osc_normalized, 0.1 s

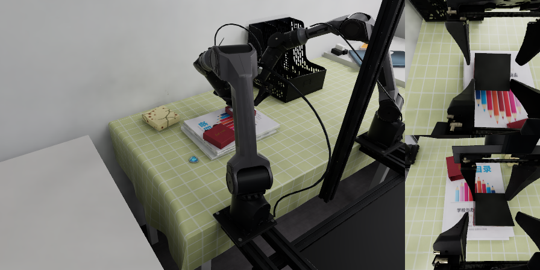R 371 -12 97, -1 61 -79, 100 -1 -2, 100. L 374 42 88, -3 -56 -83, -100 2 2, 73. Camera -362 667 631, 68 -45 -58, -55 -83 0

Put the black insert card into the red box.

[0.000, 0.000, 0.000, 0.000, 0.000, 0.000, -1.00, 0.000, 0.000, 0.000, 0.000, 0.000, 0.000, -0.33]
